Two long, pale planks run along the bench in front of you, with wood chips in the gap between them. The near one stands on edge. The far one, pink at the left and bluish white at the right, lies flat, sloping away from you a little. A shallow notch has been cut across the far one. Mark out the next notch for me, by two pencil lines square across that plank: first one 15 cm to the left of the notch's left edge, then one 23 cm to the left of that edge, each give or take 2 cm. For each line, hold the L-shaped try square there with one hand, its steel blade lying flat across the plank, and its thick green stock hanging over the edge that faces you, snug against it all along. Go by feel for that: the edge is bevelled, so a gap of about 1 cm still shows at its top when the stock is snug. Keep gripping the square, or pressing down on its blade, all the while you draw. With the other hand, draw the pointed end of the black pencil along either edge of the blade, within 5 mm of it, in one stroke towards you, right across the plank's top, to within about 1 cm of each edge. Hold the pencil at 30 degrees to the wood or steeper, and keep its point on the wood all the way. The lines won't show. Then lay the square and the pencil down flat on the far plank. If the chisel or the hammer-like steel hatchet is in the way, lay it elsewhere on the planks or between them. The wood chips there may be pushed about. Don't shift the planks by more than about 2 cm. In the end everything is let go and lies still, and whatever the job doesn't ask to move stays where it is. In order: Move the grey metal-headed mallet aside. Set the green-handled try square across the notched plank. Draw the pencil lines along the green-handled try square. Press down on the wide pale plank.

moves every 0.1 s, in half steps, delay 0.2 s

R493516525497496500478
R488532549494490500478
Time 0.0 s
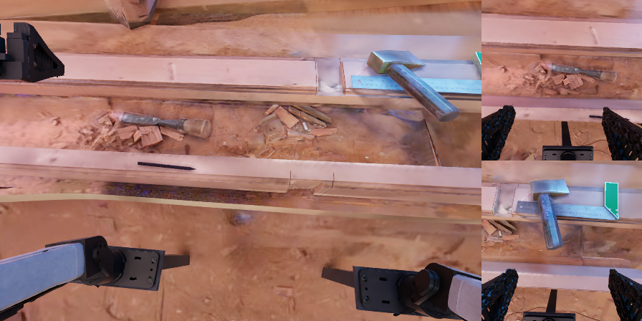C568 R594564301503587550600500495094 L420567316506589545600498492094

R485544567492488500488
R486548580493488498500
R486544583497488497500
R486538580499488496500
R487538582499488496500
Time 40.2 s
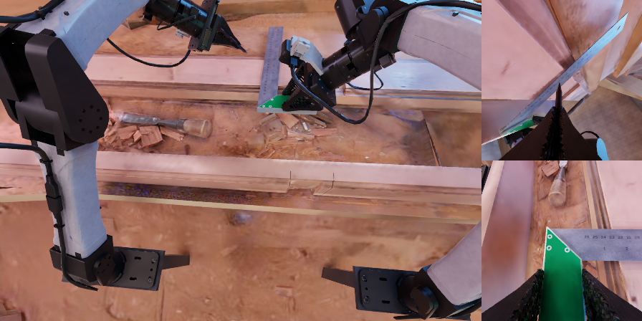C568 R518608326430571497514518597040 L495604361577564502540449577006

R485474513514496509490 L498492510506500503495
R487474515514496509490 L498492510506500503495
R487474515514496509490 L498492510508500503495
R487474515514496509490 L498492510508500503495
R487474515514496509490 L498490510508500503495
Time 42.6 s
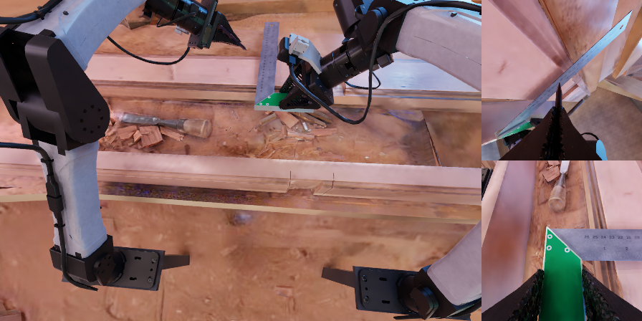C568 R517607327428569497512516598040 L495602362576565504540449576006

R500484508506500503490 L498500504
R509492513506500503490
R517500519506498503490
R516516515506498503490 L504506504
R514532512 L507512505
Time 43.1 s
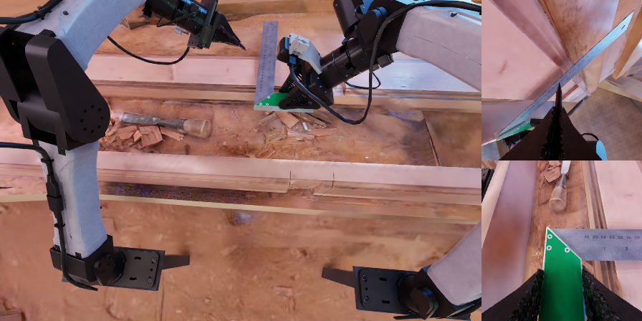C568 R516607327428569497511515598040 L495603362576565504540449576006

R514538506502504496490 L510516505
R514546498498508491490 L511518506
R514536506498508491490 L512522508
R515528516498508491490 L512526511
R517526525495510491490 L509522510
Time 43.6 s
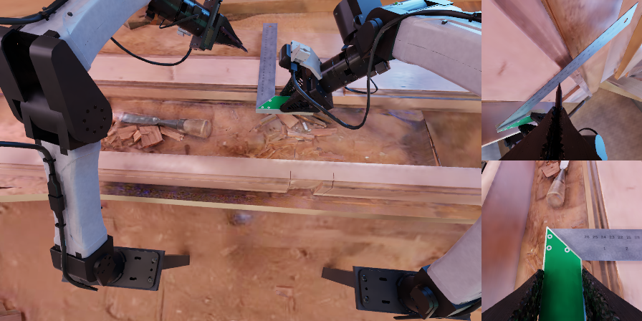C568 R518611328427568498509513599040 L496604362576566503541450576006

R517528536496508490490 L507518510
R518528543496508490490 L502514509
R521528541496508490490 L502514509
R530526530498510486490 L501512507
R534524523501510483490 L501514507
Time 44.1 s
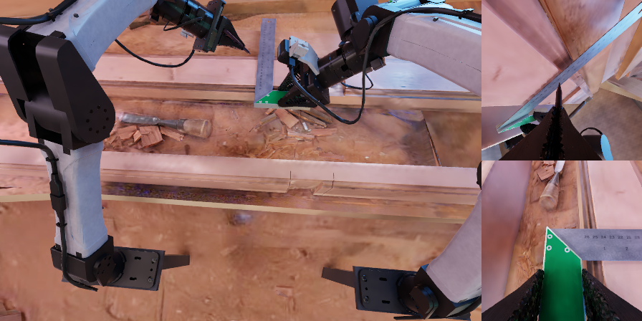C568 R517612332426567499510512599040 L497605362575566503541449576006

R539524522502512482490 L501514507
R541524525505514482490 L501514507
R545524529507514481490 L501514507
R549524534508516479490 L501514507
R547522531508514479490 L501512507
R547522531508514479490 L500508506
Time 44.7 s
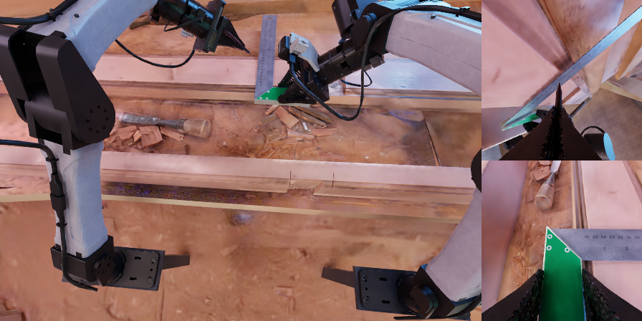C568 R517612334426567500510511599040 L497606362576565503541449576006

R547522531508514479490 L501508504
R547522531508514479490 L501508504
R547522531508514479490 L501508504
R544522528508514482490 L501508504
R544520528508514482490 L501508504
R544522528508514482490 L500506503
R544522528507514481490 L500506503
R544522528507514481490 L500506503
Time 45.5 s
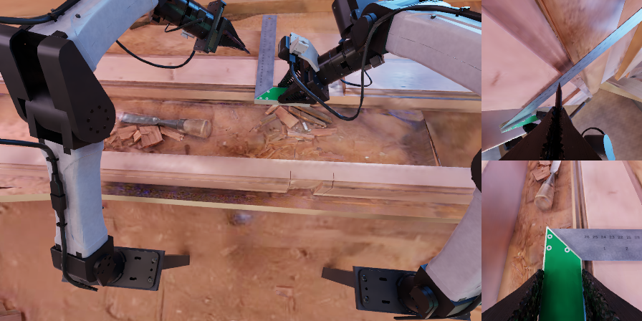C568 R517612334426567500510511599040 L497606363576565503541449576006

R544520528508514482490 L500504503
R544520528508514482490 L500504503
R544522528507514481490 L500504503
R544522528508514482490 L500504503
R544522528508514482490 L500504503
R544522528507514481490 L500504503
R544520528508514482490 L500504503
R544522528508514482490 L500504503
R544522528508514482490
R544522528507514481490
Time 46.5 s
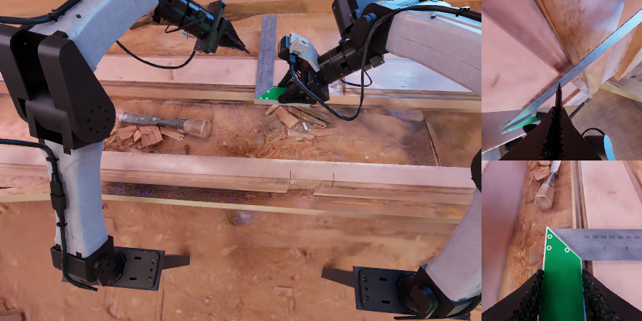C568 R517612334426567500510511599040 L497607363576565504541449576006

R544522528507514481490
R544522528508514482490 L503504506
R544522528508514482490 L507504510
R544520528508514482490 L506502513
R544522528507514481490 L509492516
R544522528507514481490 L509482516
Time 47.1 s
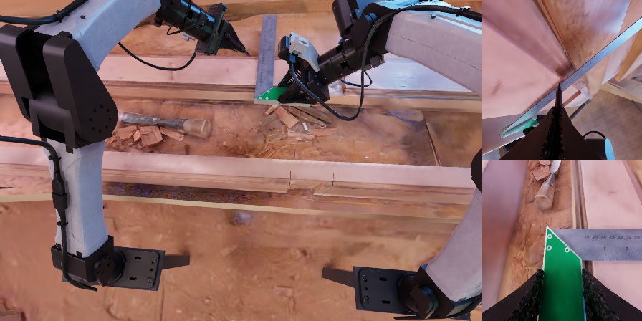C568 R517612334426567500510511599040 L498609363575566503541450576006

R544522528507514481490 L509478513
R544522528508514482490 L507488505
R544522528508514482490 L503498497
R544520528508514482490 L502504493
R544522528507514481490 L500510492
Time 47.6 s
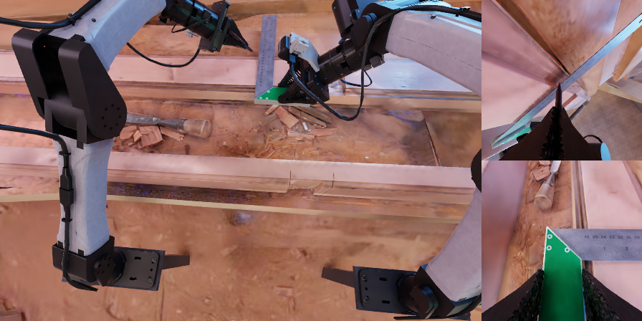C568 R517612334426567500510511599040 L499609367576565505540448575006

R544522528507514481490 L499510493
R544522528508514482490 L499506493
R544522528508514482490 L500500500
R544522528507514481490 L500500500
R544522528508514482490
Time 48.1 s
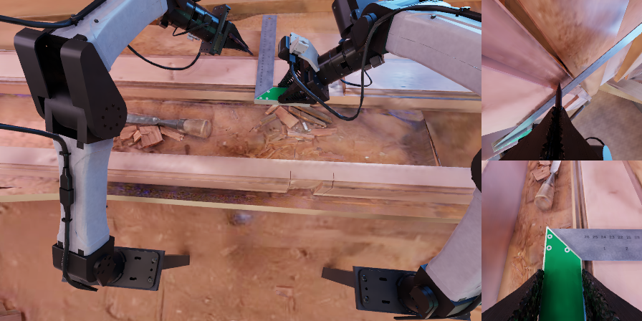C568 R517612334426567500510511599040 L499611367576565504540448576006

R544522528508514482490
R544522528507514481490 L502510496
R544522528507514481490 L503520494
R544522528508514482490 L516522491
R544522528508514482490 L527524489
R544522528508514482490 L527518476
R544522528507514481490 L524514464494500505495
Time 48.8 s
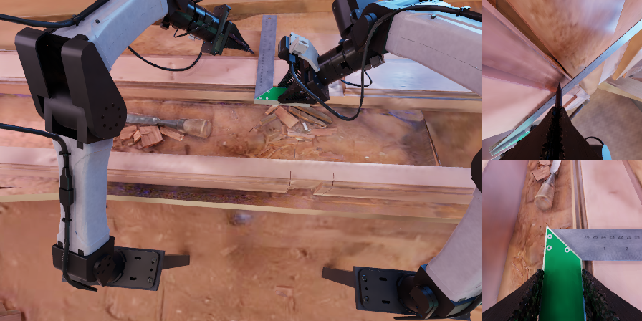C568 R517612334426567500510511599040 L500612368578563505539446575006

R544522528507514481490 L517512447493500507495
R544522528508514482490 L513508431491502505495
R544522528508514482490 L511506414488502508495
R544522528507514481490 L509504403484502506495
R544522528508514482490 L505504401484502506495
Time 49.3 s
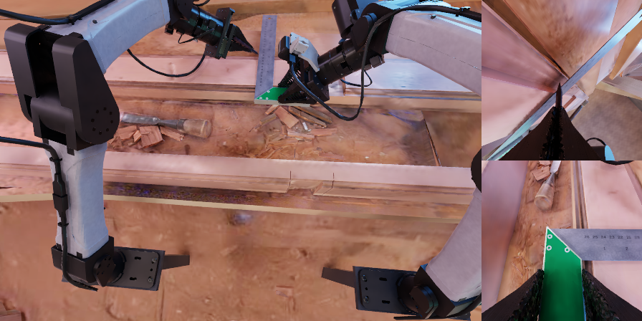C568 R517612334425567500510511599040 L502612366578562510537441572006

R544522528507514481490 L505502398483504505495
R544522528508514482490 L505502398481504506495
R544520528508514482490 L504502397480506505495
R544522528508514482490 L504502394480506505495
R543522526507514481490 L504500391480506502495
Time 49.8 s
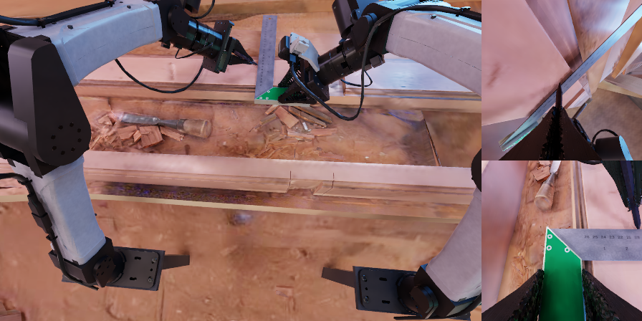C568 R517612334425567500510511599040 L502610355577563512537441571006

R541522528508514479490 L503500390480506502495
R542522529508514479490 L504500391479506503495
R542522529508514479490 L504502410480506502495
R542522529508514479490 L506502414480508502495
R541520528509514481490 L504502415480508502495
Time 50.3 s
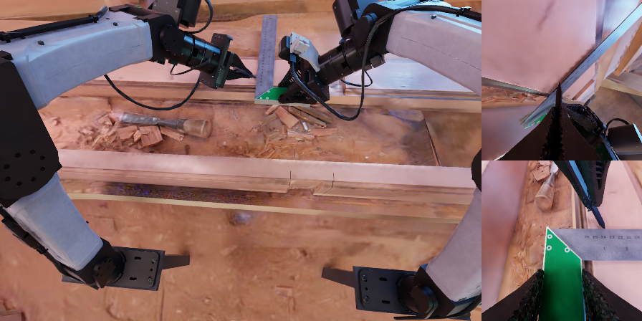C568 R517612334425566500510511599040 L501609345576563513537441572006

R541522528508514479490 L504502412480508502495
R542522529508514479490 L506502414479508500495
R542522529508514479490 L506504430479510500495
R542522529508514479490 L508506444479510500495
R541522528508514479490 L509508454479510500495
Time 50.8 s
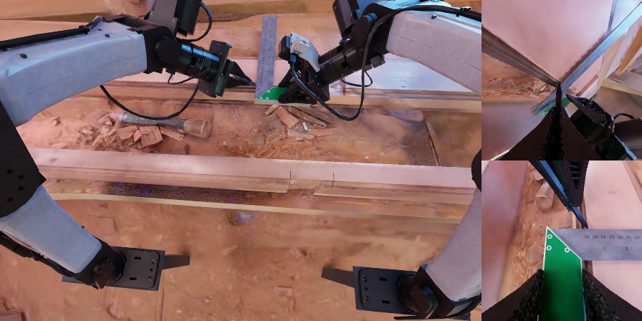C568 R517612334425566500511511599040 L501609340576564514537441572006

R541520528509514481490 L509508459479510500495
R542522529508514479490 L510508464479510500495
R542522529508514479490 L512508462479510500495
R542522529508514479490 L510508461480510499495
R541522528508514479490 L510508461483510499495
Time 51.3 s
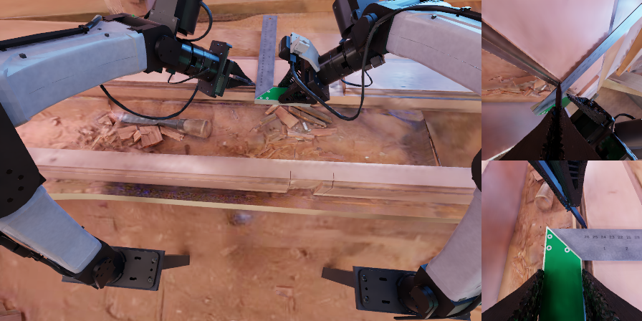C568 R517612334425566500511511599040 L501608340575564513537442572006

R541522528508514479490 L510508461483510499495
R541522528508514479490 L510508461483510499495
R542522529508514479490 L510508461483510499495
R542522529508514479490 L510508461483510499495
R541522528509514481490 L510508461483510499495
R541522528509514481490 L509508462483510499495
R541522528508514479490 L509508462483510499495
R541522528508514479490 L509508462483510499495
R542522529508514479490 L497484476483508499495
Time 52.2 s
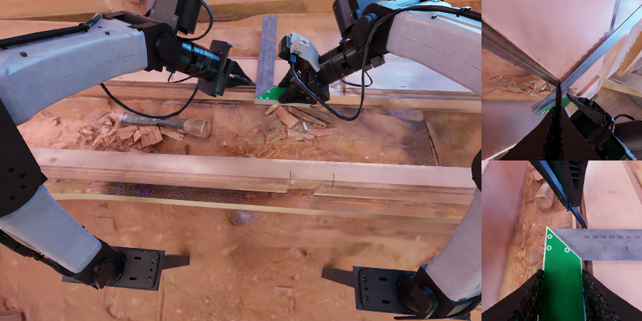C568 R517612334425566500511511599040 L501608340575565513537442573006

R542522529508514479490 L484460488483508499495
R541522528508514479490 L472438499485508498495
R541522528508514479490 L470436506493506498495
R541522528508514479490 L456442529500504497495
R541522528508514479490 L438458551
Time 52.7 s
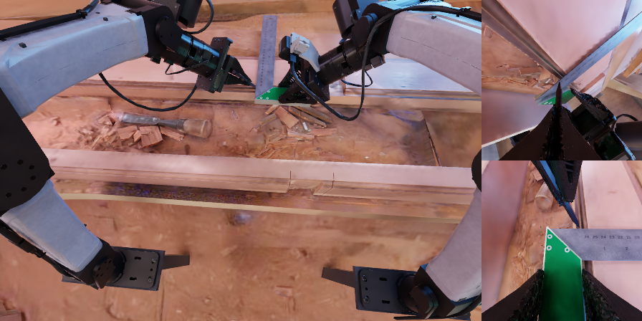C568 R517612334425566500511511599040 L500605338574567504540450577006

R541522528508514479490 L424470568
R542522529508514479490 L435478553
R532514517506512483490 L438480548507502499495
R524508505504510486490 L438478551507504499495
R514500495502508490490 L432478565509504498495
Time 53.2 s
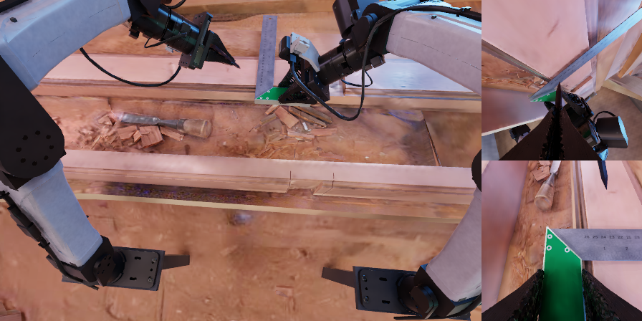C568 R517612334425566500511511599040 L491601347575566503540452578006

R513500494502508490490 L436482555509502498495
R505492485499506493490 L430486550507502499495
R497486473495504494490 L431482549506502500495
R489480464492502497490 L429480562507502499495
R486478461492502497490 L435484545
